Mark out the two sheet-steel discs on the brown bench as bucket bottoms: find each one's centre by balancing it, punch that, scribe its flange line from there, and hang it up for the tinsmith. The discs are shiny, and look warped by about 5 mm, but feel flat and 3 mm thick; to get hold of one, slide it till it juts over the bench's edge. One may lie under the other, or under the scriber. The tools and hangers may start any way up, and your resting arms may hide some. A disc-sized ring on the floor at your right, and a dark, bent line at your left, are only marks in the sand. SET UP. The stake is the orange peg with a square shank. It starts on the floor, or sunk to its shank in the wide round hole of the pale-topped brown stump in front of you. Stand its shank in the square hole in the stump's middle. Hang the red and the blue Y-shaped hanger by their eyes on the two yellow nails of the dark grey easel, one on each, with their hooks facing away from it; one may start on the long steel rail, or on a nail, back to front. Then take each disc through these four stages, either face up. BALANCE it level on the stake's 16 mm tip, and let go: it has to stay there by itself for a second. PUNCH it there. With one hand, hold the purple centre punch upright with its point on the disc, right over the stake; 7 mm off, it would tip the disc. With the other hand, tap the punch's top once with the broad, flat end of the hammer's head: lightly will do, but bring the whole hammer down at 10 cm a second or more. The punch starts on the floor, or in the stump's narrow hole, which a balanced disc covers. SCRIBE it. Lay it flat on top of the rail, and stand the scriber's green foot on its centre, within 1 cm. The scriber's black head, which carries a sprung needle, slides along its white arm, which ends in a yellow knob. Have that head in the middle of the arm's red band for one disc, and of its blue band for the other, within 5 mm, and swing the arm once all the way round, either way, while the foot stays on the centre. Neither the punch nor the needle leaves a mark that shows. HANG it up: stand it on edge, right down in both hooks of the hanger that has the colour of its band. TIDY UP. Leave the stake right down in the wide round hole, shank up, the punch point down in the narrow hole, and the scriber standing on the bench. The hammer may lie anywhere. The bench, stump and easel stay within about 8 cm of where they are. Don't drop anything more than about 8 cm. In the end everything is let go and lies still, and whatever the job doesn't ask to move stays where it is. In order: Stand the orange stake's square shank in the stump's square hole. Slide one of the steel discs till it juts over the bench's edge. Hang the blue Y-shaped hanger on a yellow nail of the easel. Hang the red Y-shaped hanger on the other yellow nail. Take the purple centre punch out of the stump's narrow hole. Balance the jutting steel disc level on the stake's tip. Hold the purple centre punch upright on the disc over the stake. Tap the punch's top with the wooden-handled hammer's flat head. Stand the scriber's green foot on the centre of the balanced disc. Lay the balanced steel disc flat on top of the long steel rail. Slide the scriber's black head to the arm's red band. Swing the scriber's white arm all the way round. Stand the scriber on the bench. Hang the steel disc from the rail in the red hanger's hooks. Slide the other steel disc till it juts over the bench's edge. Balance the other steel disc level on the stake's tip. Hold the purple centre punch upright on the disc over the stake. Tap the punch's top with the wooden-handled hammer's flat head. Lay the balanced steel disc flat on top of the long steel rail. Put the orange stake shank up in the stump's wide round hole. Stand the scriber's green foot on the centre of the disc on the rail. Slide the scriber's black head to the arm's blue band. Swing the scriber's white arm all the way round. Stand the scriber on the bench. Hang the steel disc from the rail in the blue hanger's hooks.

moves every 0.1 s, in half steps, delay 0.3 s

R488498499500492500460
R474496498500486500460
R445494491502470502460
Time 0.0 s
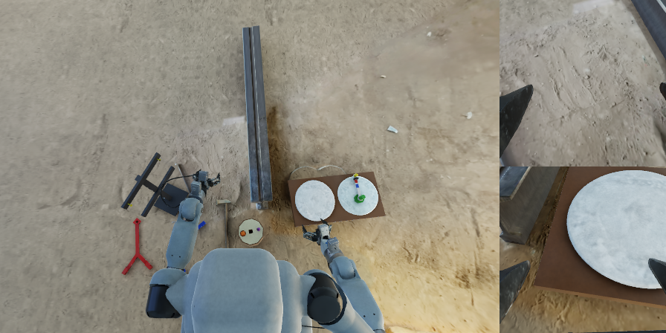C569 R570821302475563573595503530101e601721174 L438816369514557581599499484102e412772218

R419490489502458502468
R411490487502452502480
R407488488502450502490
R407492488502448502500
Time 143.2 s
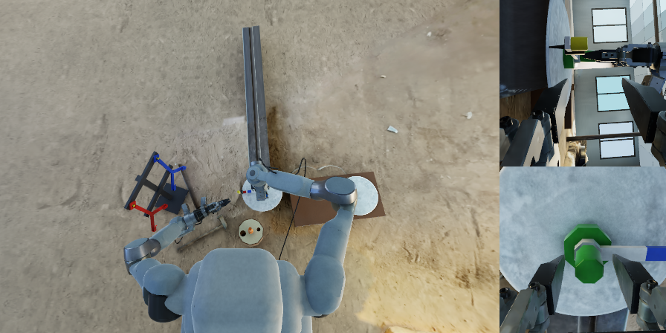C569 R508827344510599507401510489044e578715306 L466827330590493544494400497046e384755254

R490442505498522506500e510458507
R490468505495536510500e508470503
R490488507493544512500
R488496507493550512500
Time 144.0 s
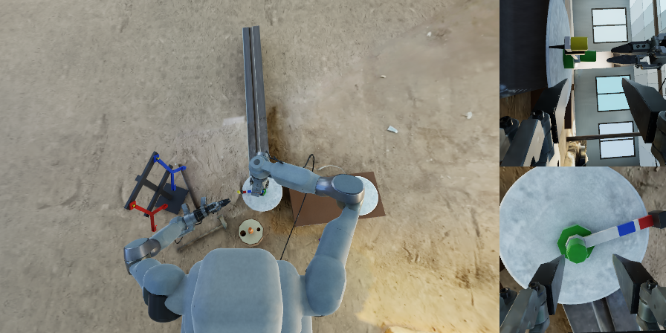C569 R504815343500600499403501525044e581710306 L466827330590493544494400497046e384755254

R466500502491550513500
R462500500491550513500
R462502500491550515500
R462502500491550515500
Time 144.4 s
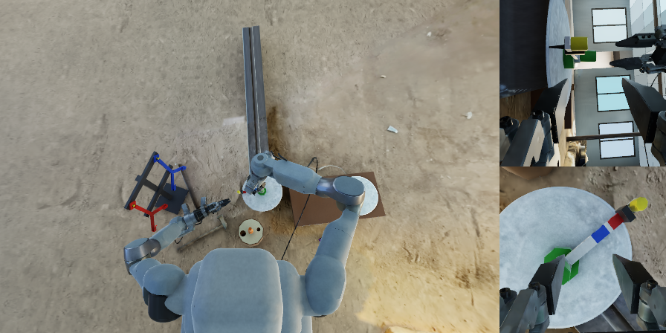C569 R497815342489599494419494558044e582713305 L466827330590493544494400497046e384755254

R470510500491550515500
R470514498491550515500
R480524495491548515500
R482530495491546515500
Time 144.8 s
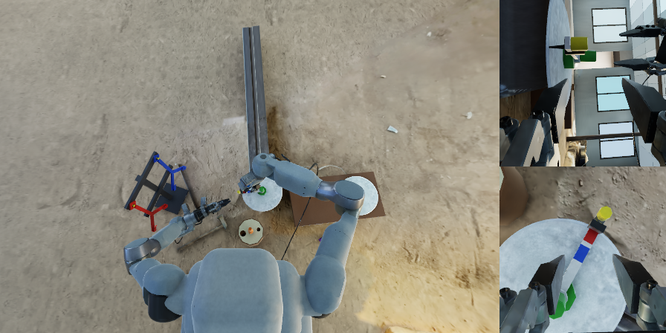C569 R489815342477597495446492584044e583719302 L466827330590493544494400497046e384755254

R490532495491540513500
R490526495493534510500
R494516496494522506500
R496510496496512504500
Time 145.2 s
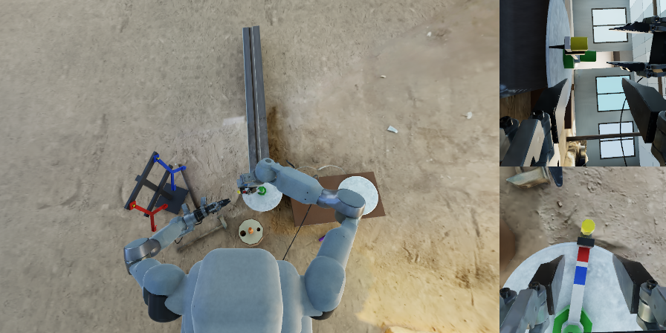C569 R485821342465594499481494598044e585729296 L466827330590493544494400497046e384755254

R498504502498506502500
hold
hold
hold
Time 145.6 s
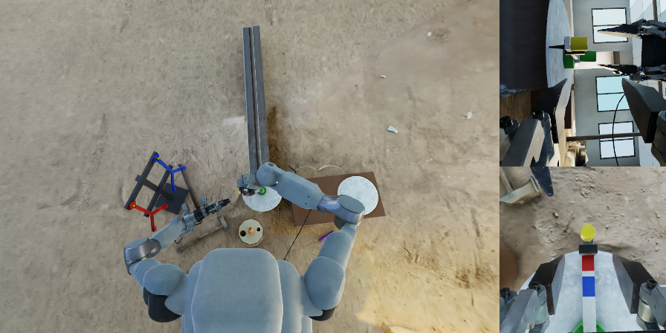C569 R484823342463593501492496600044e586734292 L466827330590493544494400497046e384755254

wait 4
R498502498500500500487
R496504498500500500487
R492512500500500500491
R490518503500498502500
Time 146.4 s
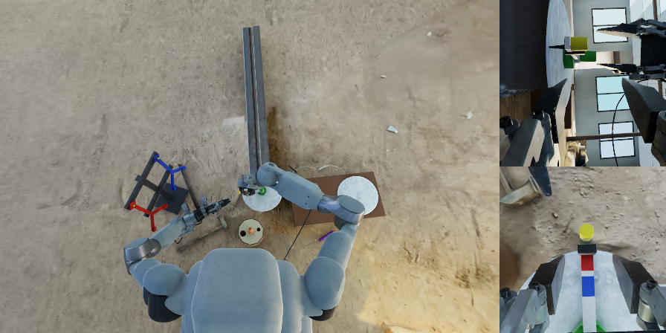C569 R484823342462593501492496600043e586734292 L466827330590493544494400497046e384755254

R490522503
R492526502
R492524500
R494520500e491496509
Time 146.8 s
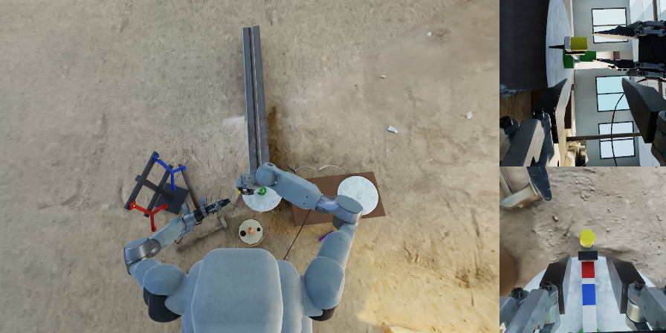C569 R482826342461592500492496600033e584735292 L466827330590493544494400497046e384755254

R496514500e495492510
R498508504
R498502504502500500467
R500500502502500500467
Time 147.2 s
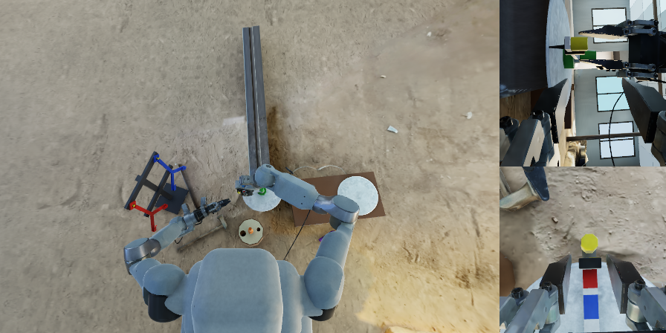C569 R480830342461592500492497600033e582736293 L466827330590493544494400497046e384755254

R500498502502500500478
R500498500500500500481
R500500500500500500481
R500500500500500500481
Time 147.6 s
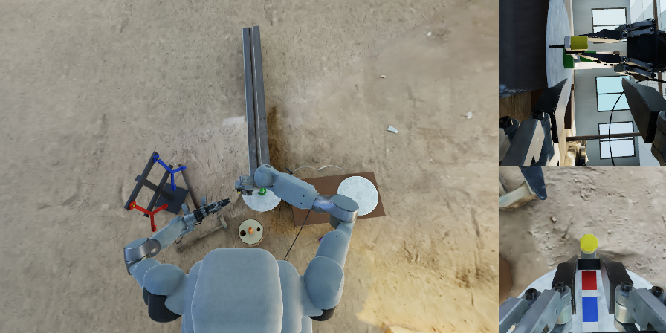C569 R480830342462592501492496600019e582736293 L466827330590493544494400497046e384755254

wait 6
R502500500
R504502500
R510502501
R516500501e510486503
R516500501e510484505
R514502499
R506502500
hold
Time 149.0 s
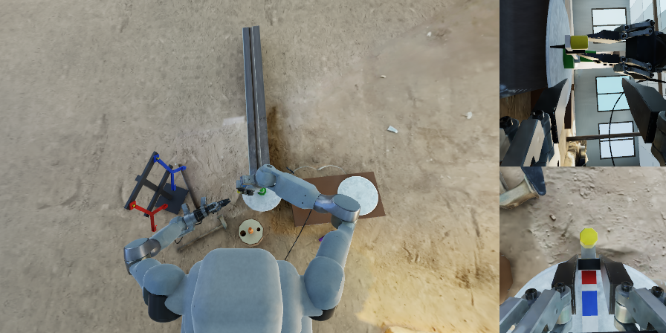C569 R482830342461592501492496600020e583734293 L466827330590493544494400497046e384755254

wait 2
R502502500500500498515
R502502500500500498515
R500500500500500500513
R498498500500498500505
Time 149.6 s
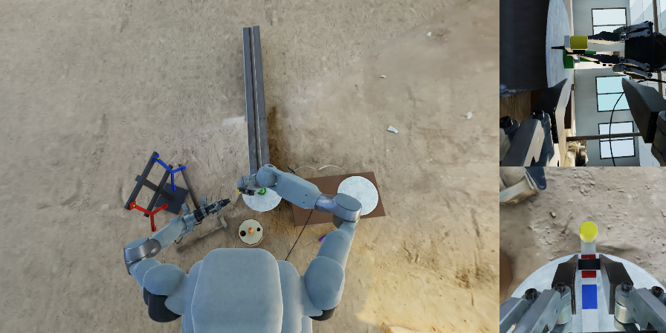C569 R483830342462592501492496600020e584733294 L466827330590493544494400497046e384755254

hold
hold
hold
hold
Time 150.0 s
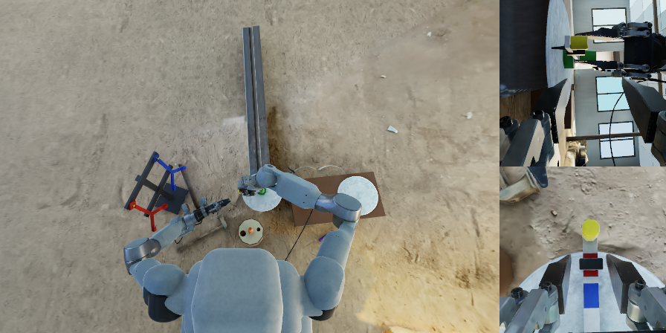C569 R483830342462592500492496600033e584733294 L466827330590493544494400497046e384755254

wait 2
R500490500
R500480500
R502462502
R504450504502496500500
R513466511502490496500
R519486515501484490500
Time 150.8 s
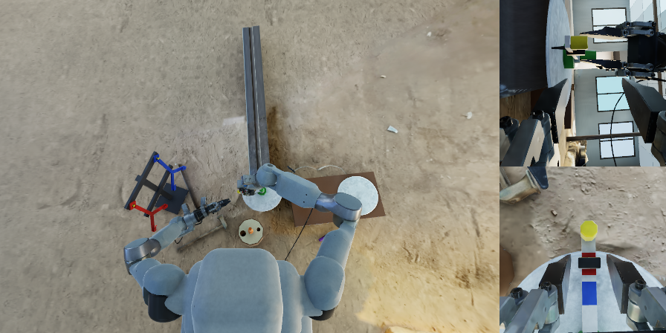C569 R484827342463593500491497600033e584731295 L466827330590493544494400497046e384755254

R527502518501484488466e486462531
R527502520501484490466
R531504520501484488477
R529504520501484488500
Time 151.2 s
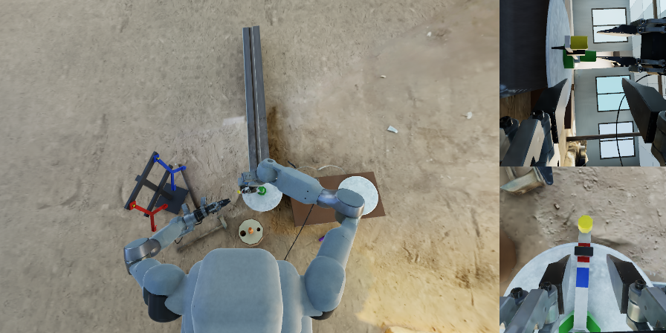C569 R487823344467594497482496598023e584726298 L466827330590493544494400497046e384755254

R523510517499486490500
R521518515500488492500
R515530509500494496500
R510538505500498498500
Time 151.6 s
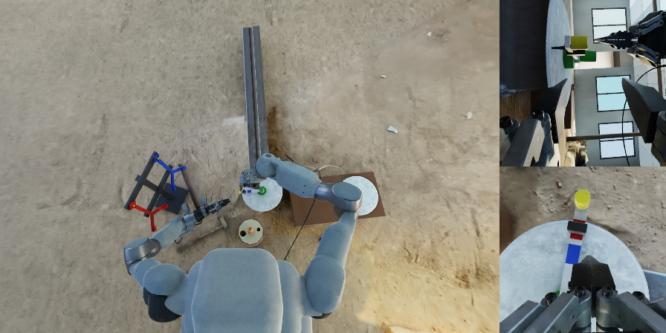C569 R492824348475597494470498595000e581721302 L466827330590493544494400497046e384755254

R506540500
R502536496
R500526498
R500518498
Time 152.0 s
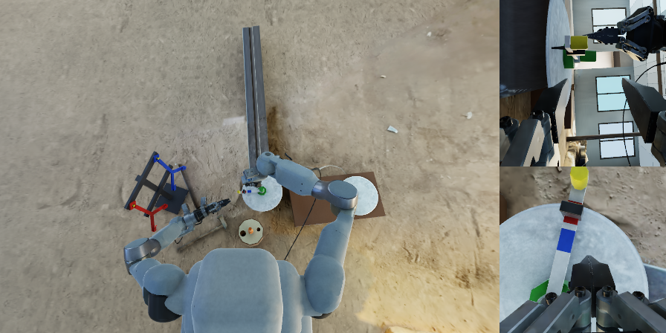C569 R494829349477597494467498594000e579722303 L466827330590493544494400497046e384755254

R500508500
R500504498
hold
hold
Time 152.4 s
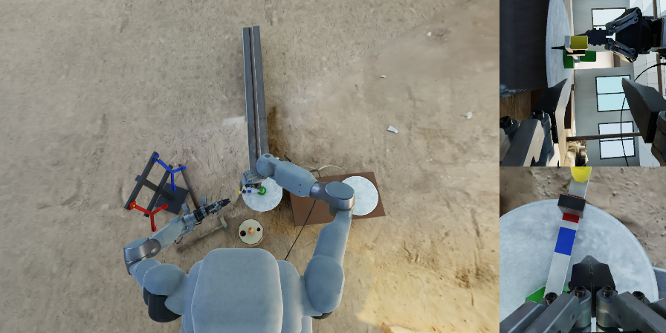C569 R494833349477597493467499594000e577724303 L466827330590493544494400497046e384755254

R497502490
R495504482
R496504472
R498504466
R503502456
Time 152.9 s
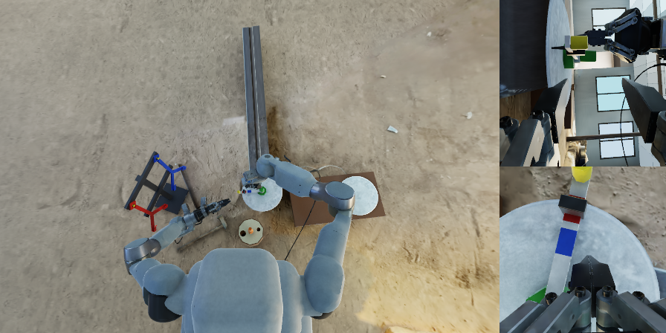C569 R494834348477597494467498595000e578724303 L466827330590493544494400497046e384755254

R507502447
R517502445
R525500446
R533498454
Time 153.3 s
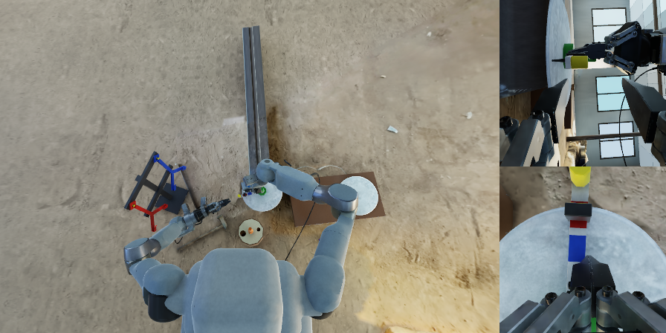C569 R494834342477597494468498595000e581725301 L466827330590493544494400497046e384755254

R538498460
R544498471
R549498477
R549496489
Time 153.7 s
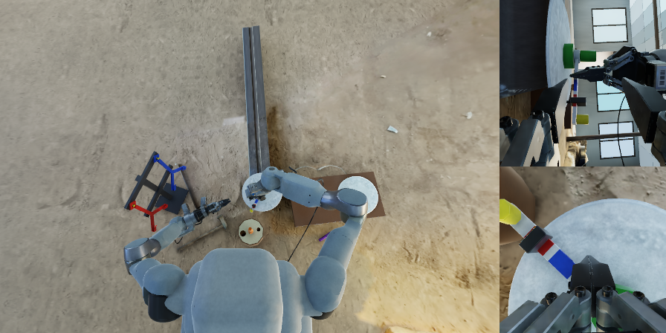C569 R501834332477597494467498595000e590724295 L466827330590493544494400497046e384755254

R550494497
R551492511
R549492521
R546492531
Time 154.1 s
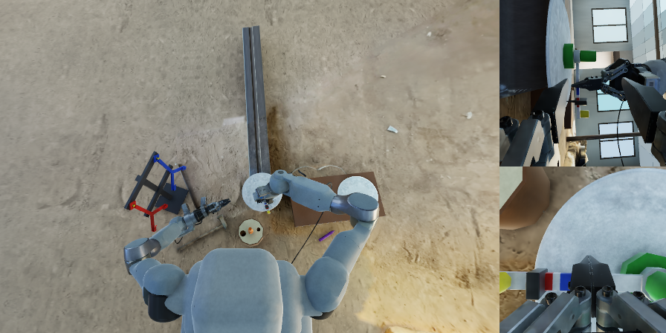C569 R511834330477597493467499594000e597721291 L466827330590493544494400497046e384755254

R545494539
R535494548
R529494552
R516494557
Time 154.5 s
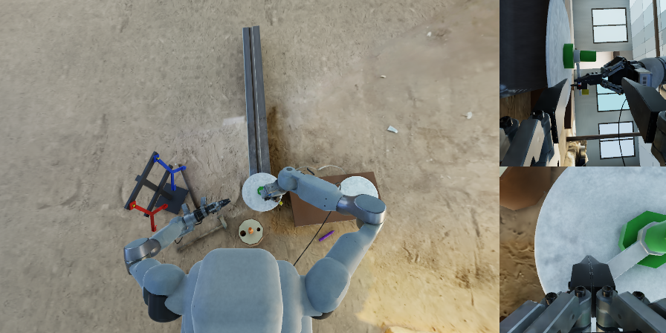C569 R519832334477597493466499594000e600719290 L466827330590493544494400497046e384755254

R508494558
R496494558
R491494557
R479496553e463516522
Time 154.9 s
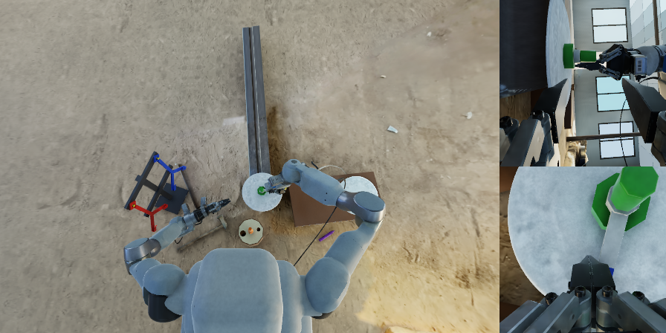C569 R523832344477597493466499594000e597718292 L466827330590493544494400497046e384755254

R473498550e459518523
R462500540
R460502533
R453504523
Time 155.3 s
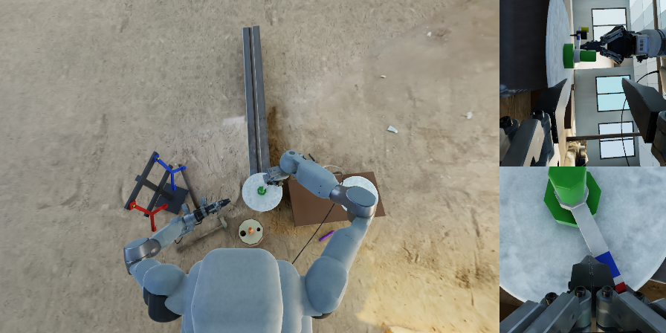C569 R519831354477597493467499594000e590719297 L466827330590493544494400497046e384755254

R449502515
R448502505
R448504497
R449506485
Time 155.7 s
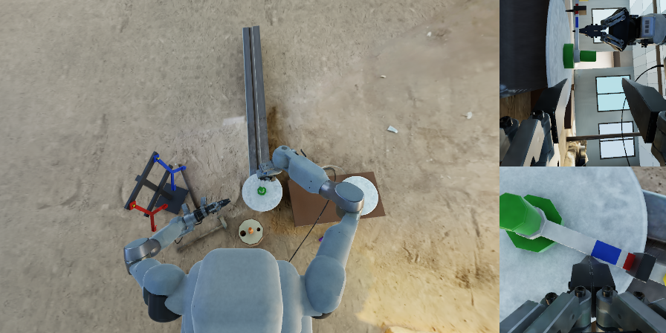C569 R511832359477597493467499594000e583722301 L466827330590493544494400497046e384755254

R450506475
R456506465
R457506457
R467504450
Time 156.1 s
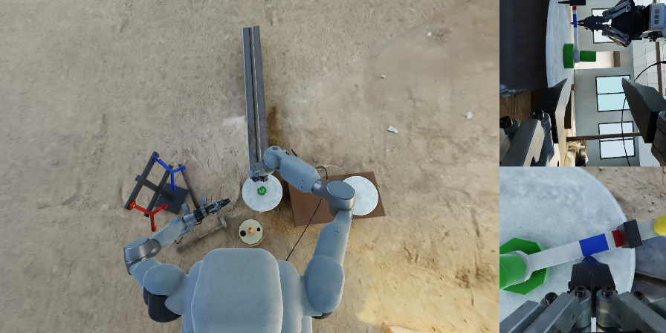C569 R502833358478597494467499595000e577723303 L466827330590493544494400497046e384755254

R475504445
R489504447
R495504454e521516481
R498502462e517514483
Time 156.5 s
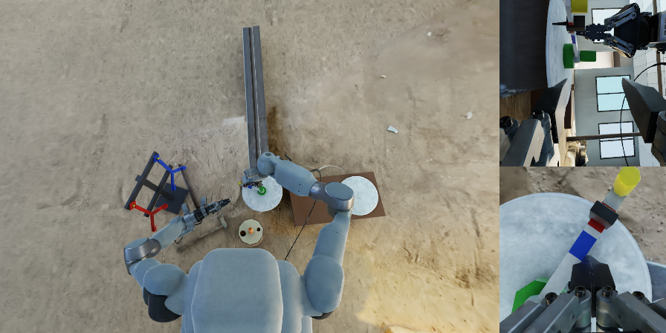C569 R494834349477597494468498595000e578726302 L466827330590493544494400497046e384755254

R494500474
R499498480
R503498484
R505500482
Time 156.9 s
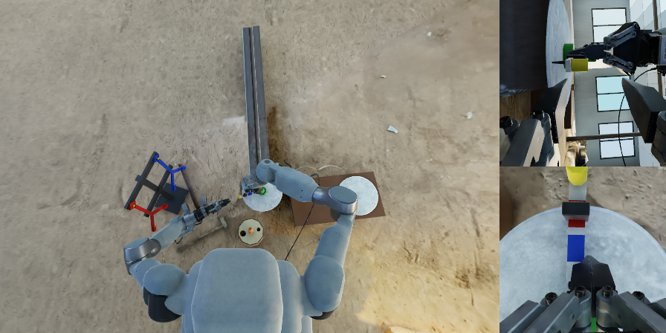C569 R494834342477597493467499594000e581727299 L466827330590493544494400497046e384755254

R503500484
R505500486
R505500486
R507502486
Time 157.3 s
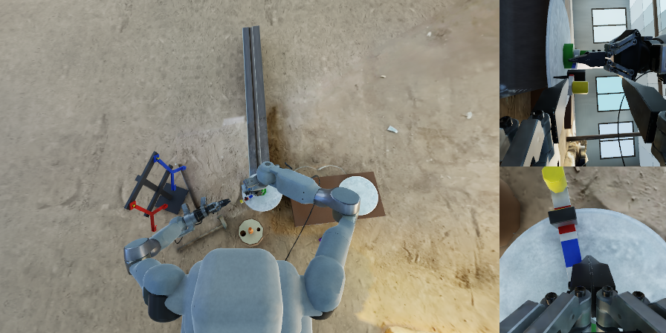C569 R494834340477597494467499594000e583728298 L466827330590493544494400497046e384755254

R503502488
R502502492
R500500496
hold
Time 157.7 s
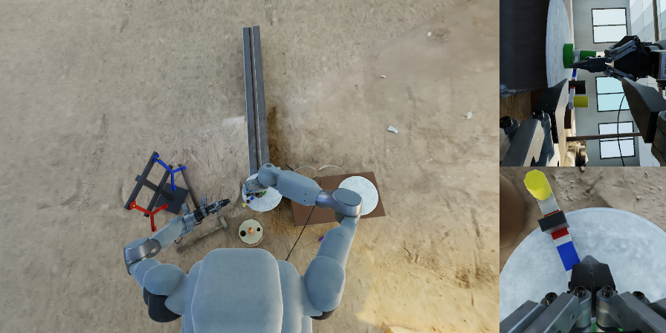C569 R495834337477597494467499594000e584728297 L466827330590493544494400497046e384755254

hold
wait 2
R500488498
R500474500
R504444504500498500500
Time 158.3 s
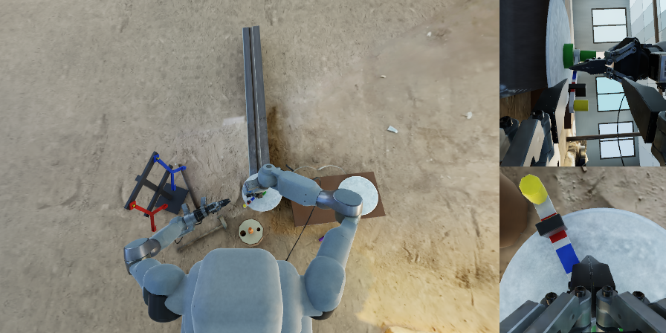C569 R495834337477597493467499594000e585727297 L466827330590493544494400497046e384755254

R509420509500496502500
R532414528498486506540
R557422543497478508540
R569438552498480506540
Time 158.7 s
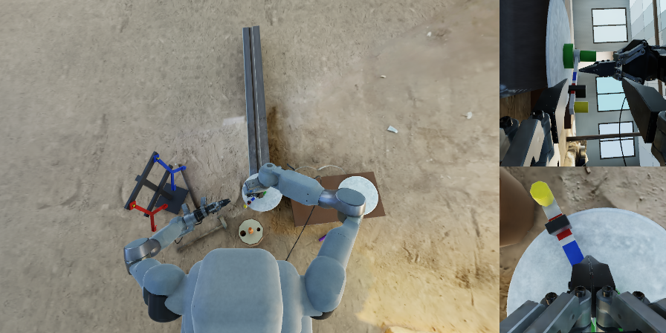C569 R497826336478597492466500594000e588723297 L466827330590493544494400497046e384755254

R563450548498484504522
R542466531498490502509
R528478524498494502500
R511488511
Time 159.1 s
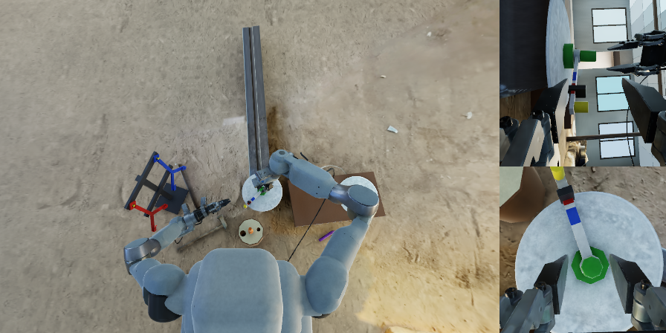C569 R508813343474596485451500587045e593715297 L466827330590493544494400497046e384755254

R505494510
R500496506
R500496504
R498496502
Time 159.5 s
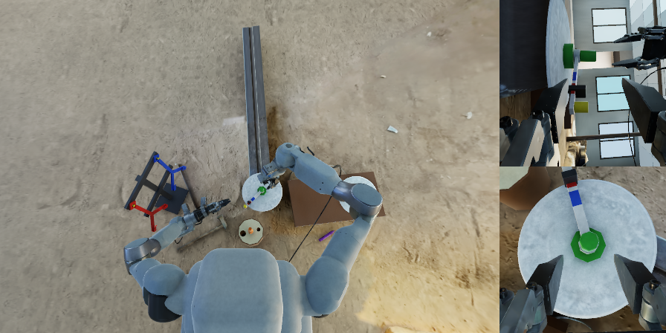C569 R512811345474595484449501586047e594713297 L466827330590493544494400497046e384755254

R498496502
R498496502
hold
hold
hold
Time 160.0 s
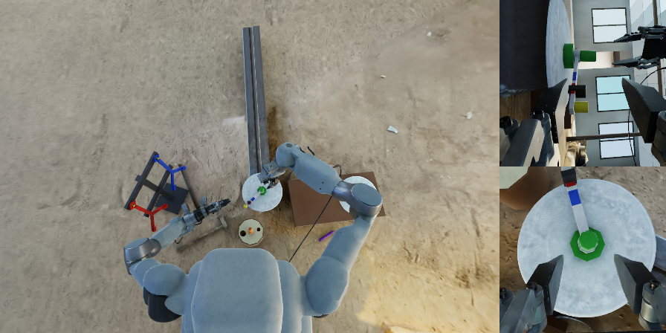C569 R512811346474595484449501586047e594713297 L466827330590493544494400497046e384755254

hold
R498508500500500500491
R496516498500500500491
R490536493500500500493
R485552489
R485556487
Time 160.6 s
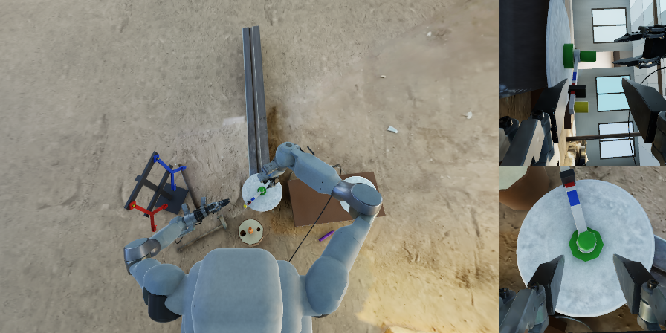C569 R511811346474595484449500586040e593714298 L466827330590493544494400497046e384755254

R489552489498500500500
R491542491
R496536492
R496524494
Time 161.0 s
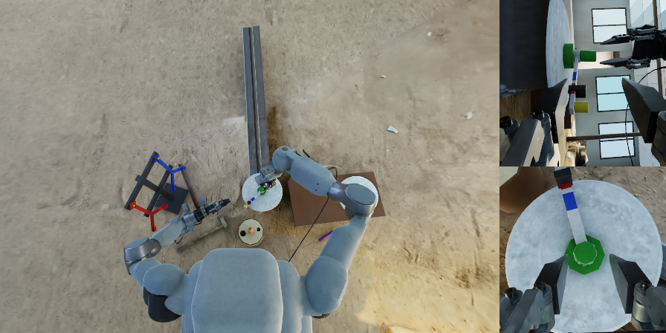C569 R508820345473595484449500586038e590717298 L466827330590493544494400497046e384755254

R500518496
R500510498500500500461
R502506498500500500461
R500504498500500500473
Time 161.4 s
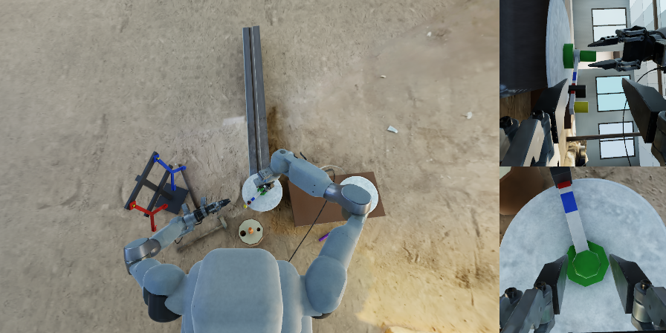C569 R507825344473595484449501586038e589720298 L466827330590493544494400497046e384755254

R500504498500500500477
R500504498500500500477
R500504498500500500477
hold
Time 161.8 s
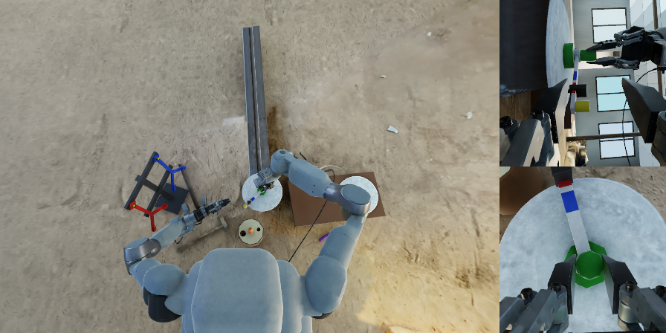C569 R507825344473595483449501586024e588720298 L466827330590493544494400497046e384755254

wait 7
R504492500 L512508501500494500484
R506478502 L522518501500486498484
R520454503 L552536497498472494488
R528432506 L572552496498462494500
R564446498502504506490 L573550489498464492500
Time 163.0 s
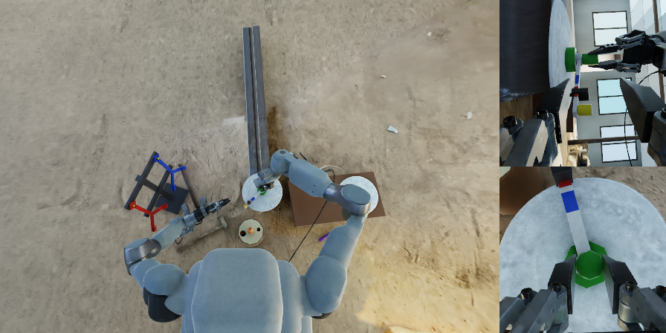C569 R508825343474595483449501586024e590719297 L466829332587493548494400496034e387758252

R593468484501506510490 L558544492498468494500
R621490472498508508490 L530534498498478498500
R620496468501508510490 L520524497498486498500e541522475
R618496469501508510490 L504512502500492500500e521512483
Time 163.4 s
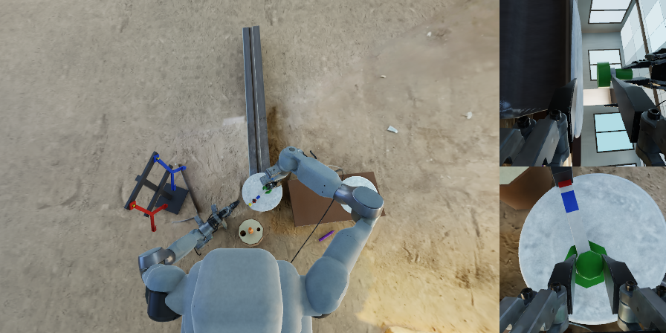C569 R520816342470594484451499587024e600714291 L479838331572490569491401494031e397766245

R622496468501508510490 L500506500
R620496468501508510490e551490417
R624498470501508510490e543492421
R605508475498508508490
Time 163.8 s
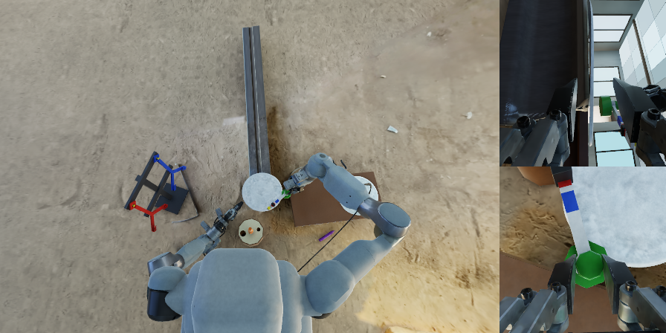C569 R545815336463592485456496590024e614710275 L482841331568490573491401494031e404770241

R585516483498508506490
R542522491
R518526499
R500520502
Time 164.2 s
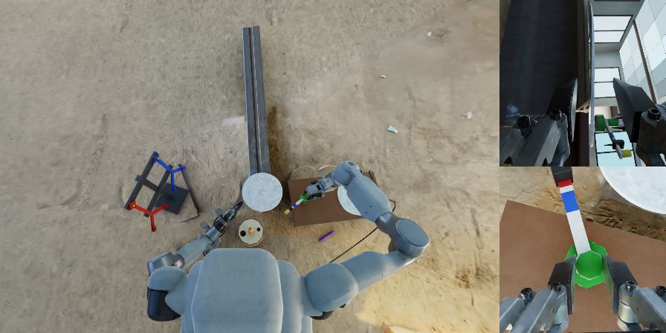C569 R566817330457589487460494591024e621709264 L482841331568490573491401494031e404770241

R498514502
R500504502
hold
hold
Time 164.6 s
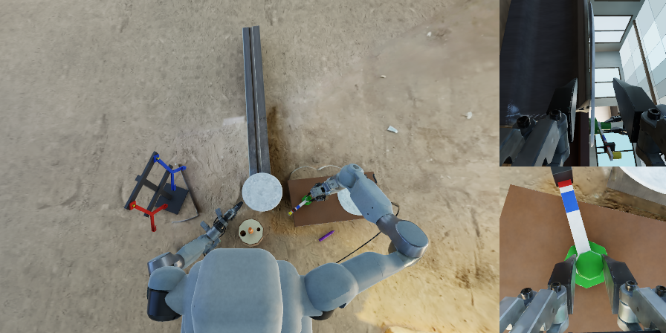C569 R568821330457589487461494592024e621710263 L482841331568490573491401494031e404770241

hold
R500502502
R500506502
R500510502
R498512500
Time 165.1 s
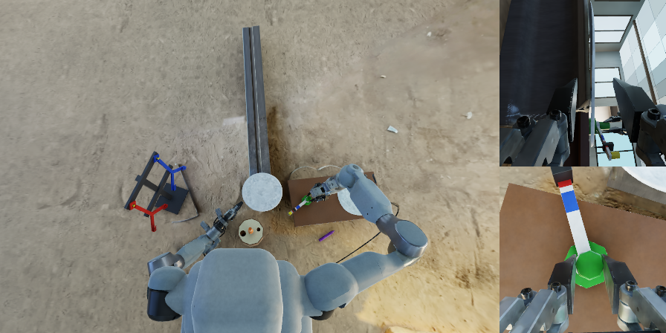C569 R568822330457589487461494592024e621710263 L482841331568490573491401494031e404770241

R500510500
R500510500
R500510500
R500500500
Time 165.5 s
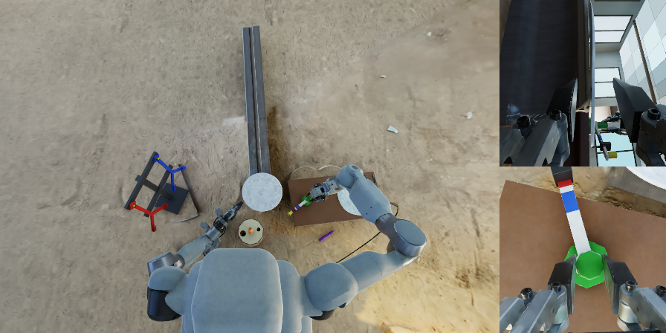C569 R568823330457589487461494592024e620711264 L482841331568490573491401494031e404770241

R500500500
R500500500
hold
hold
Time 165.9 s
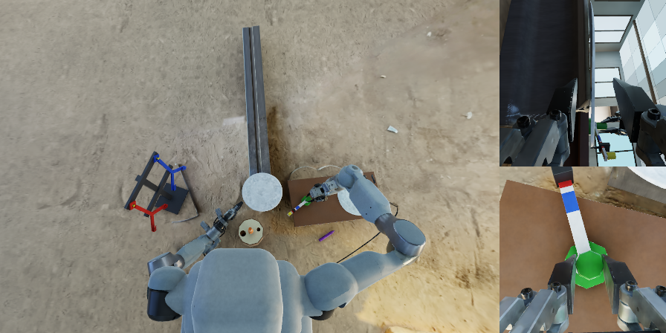C569 R568824330456589487461494592024e620711264 L482841331568490573491401494031e404770241

L504498504
L509498509
L517494519
L524492529
L526490534
